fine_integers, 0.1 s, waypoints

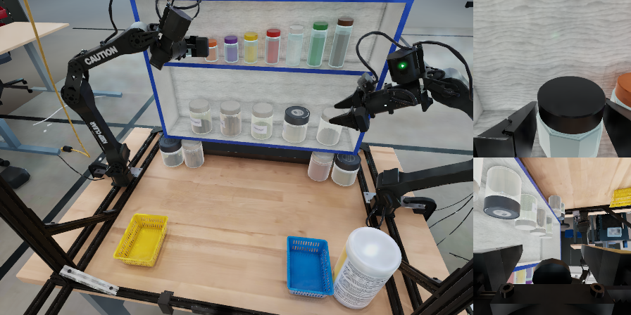R 58 -252 349, 23 83 -50, -96 27 0, 80. L 233 215 465, 98 -1 -20, -1 -100 0, 47. Camera -604 -89 740, 74 14 -66, 16 -99 -2
5842,-25209,34945,-13247,17478,7640,7973,23349,21532,46530,24332,-76,19788,4677

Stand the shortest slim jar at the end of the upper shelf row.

5811,-24845,34637,-13295,17520,7465,7980,24637,21572,45944,24509,-216,19769,2658
